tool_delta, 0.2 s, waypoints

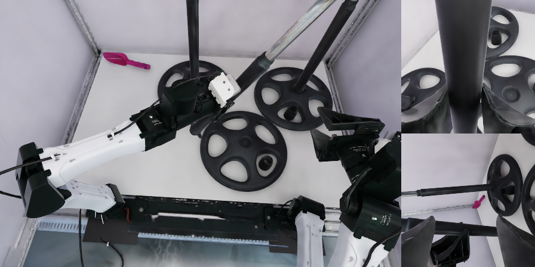R 303 484 281, 2 24 97, 14 96 -24, 75. L 80 519 383, 81 16 56, 51 26 -82, 37. Camera 825, 0 89 46, 100 0 0

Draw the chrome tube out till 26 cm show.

R486488475505488494501 L537515520498518488463
